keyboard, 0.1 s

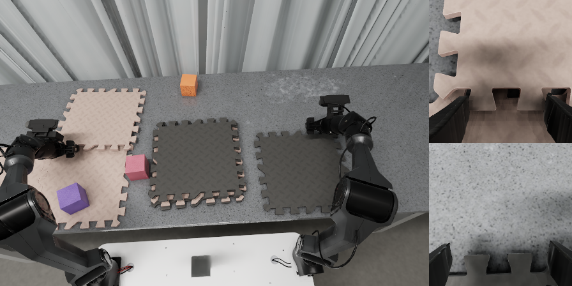R 361 751 534, -2 81 58, 100 0 3, 87. L -528 759 453, 0 84 54, 100 0 -1, 71. Camera 795, -2 85 52, 100 2 0

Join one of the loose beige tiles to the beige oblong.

L> x11
